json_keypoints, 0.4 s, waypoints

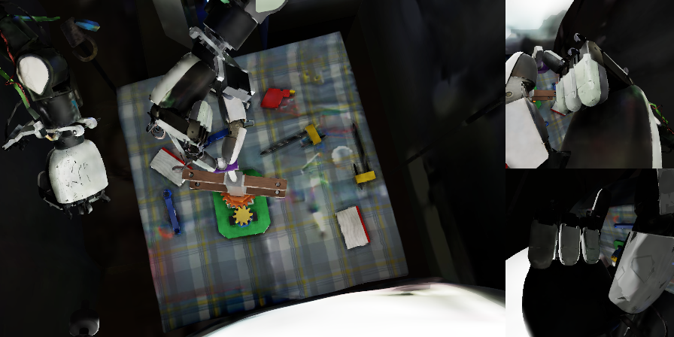R 424 -334 130, -8 -1 -100, -98 -16 8, 36, tips 38 106 73, 40 45 78, 22 77 8, 37 76 -6, 51 75 -20. L 498 -59 354, 70 14 -70, 19 -98 0, 9, tips 45 -86 65, 42 -49 67, 27 -70 9, 41 -69 -5, 55 -66 -17. Camera 666 -52 1104, -19 5 -98, 23 97 0
{"right": {"points": [433.7, -332.5, 249.1, 450.9, -329.2, 127.2, 396.2, -338.2, 131.9], "thumb": [38.3, 106.2, 72.7], "index": [40.4, 45.4, 78.1], "middle": [21.8, 77.4, 7.5], "ring": [37.4, 75.9, -5.5], "little": [51.1, 75.0, -19.6]}, "left": {"points": [414.0, -75.7, 438.4, 500.7, -73.4, 354.2, 495.2, -45.0, 354.3], "thumb": [44.7, -85.9, 65.0], "index": [42.1, -49.1, 66.5], "middle": [26.6, -70.1, 8.6], "ring": [41.1, -68.6, -4.9], "little": [55.0, -66.2, -17.4]}}

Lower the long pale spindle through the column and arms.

{"right": {"points": [433.7, -332.4, 249.2, 454.1, -328.6, 126.9, 392.9, -338.8, 132.3], "thumb": [38.3, 105.9, 72.7], "index": [40.5, 45.9, 77.9]}, "left": {"points": [414.9, -74.3, 430.5, 500.5, -67.8, 346.0, 496.6, -48.2, 346.0], "thumb": [44.7, -86.1, 65.0], "index": [42.1, -48.9, 66.6]}}
